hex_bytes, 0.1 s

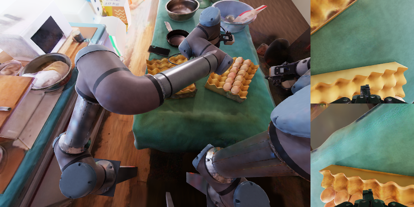R 579 574 427, -1 90 44, -52 37 -77, 1. L 319 575 580, 40 90 18, 46 -37 81, 0. Camera 740, -4 89 45, 100 5 0

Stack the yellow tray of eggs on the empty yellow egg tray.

8107FF839800800800FF780780182E800800800FEC
